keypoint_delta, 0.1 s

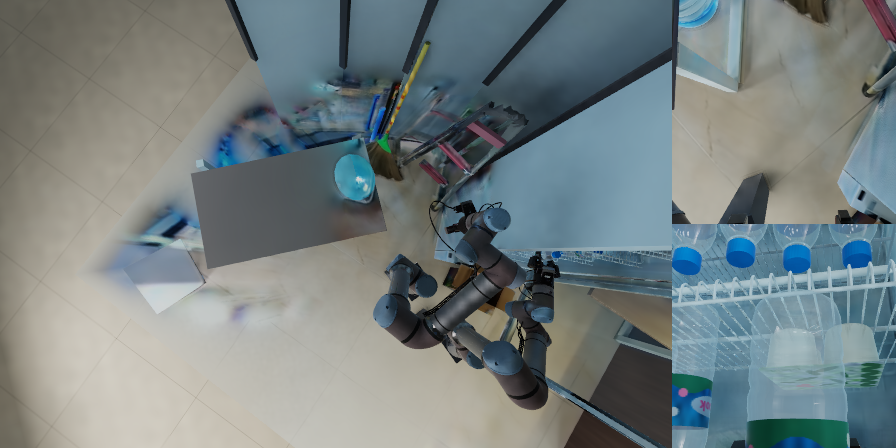R 989 1279 -13, 38 36 85, -91 0 41, 52. L 502 1131 102, 0 100 0, 97 0 26, 50. Camera 1488, 0 99 10, 100 0 0

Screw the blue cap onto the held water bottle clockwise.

R520505564465500515536500484 L500500500504500501496500499
